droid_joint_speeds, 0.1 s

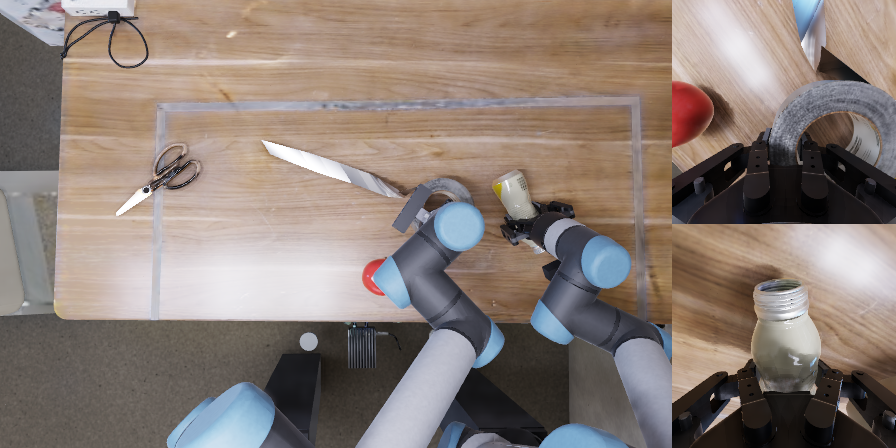R joints -206 -72 133 -165 -73 132, 524 -270 36, 35 16 -92, -42 91 0, 51. L joints -227 -66 108 -131 -90 -102, 487 -68 58, 0 1 -100, 83 -56 0, 28. Camera 450 120 1199, 5 0 -100, -1 -100 0

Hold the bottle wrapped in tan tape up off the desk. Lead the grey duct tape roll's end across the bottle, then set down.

[0.00, 0.00, 0.00, 0.00, 0.00, 0.00, 0.86, -0.02, 0.08, -0.02, -0.05, 0.00, -0.02, 1.00]
